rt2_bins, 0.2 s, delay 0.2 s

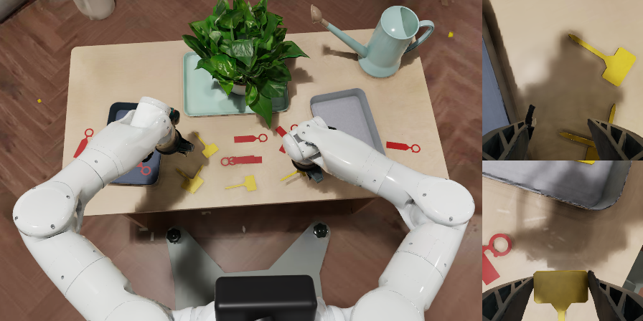R 414 -152 70, 6 -12 -99, -89 -46 0, 47. L 471 223 72, 6 -11 -99, -33 -94 8, 47. Camera 74 30 1177, 31 0 -95, -1 -100 0

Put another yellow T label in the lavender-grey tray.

0 149 87 128 128 128 113 146 126 107 128 121 120 77 108
